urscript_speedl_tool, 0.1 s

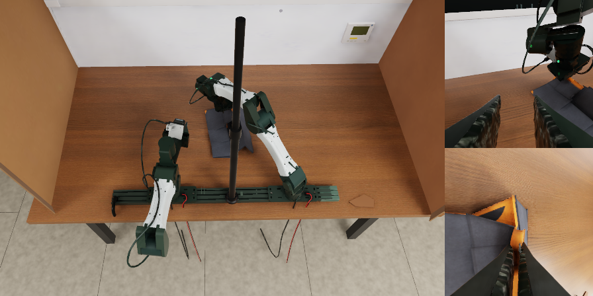R 47 1145 970, 45 81 37, 87 -50 2, 12. L -170 1054 797, 17 4 98, 98 10 -18, 44. Camera 1240, 0 84 54, 100 0 0

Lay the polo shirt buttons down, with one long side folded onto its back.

speedl(in_tool([0.018, 0.084, -0.058, 0.05, 0.13, 0.23]), a=5) # right
rq_move(255) # right
speedl(in_tool([0.014, 0.005, 0.011, -0.01, 0.01, 0.07]), a=5) # left
rq_move(178) # left
